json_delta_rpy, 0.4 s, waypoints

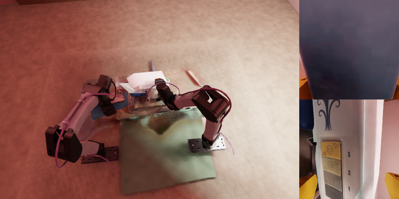R 384 -59 58, 82 25 -51, 53 1 85, 84. L 249 232 131, 20 -2 -98, -93 -32 -19, 81. Camera -161 27 948, 46 -3 -89, -9 -100 -2

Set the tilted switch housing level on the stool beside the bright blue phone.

{"right": {"position": {"x": 5.9, "y": 2.0, "z": -4.1}, "rotation": {"roll": 0.8, "pitch": 0.1, "yaw": 0.2}}, "left": {"position": {"x": 0.1, "y": 0.0, "z": -0.4}, "rotation": {"roll": 0.0, "pitch": -0.3, "yaw": 0.0}, "grip": 0.64}}
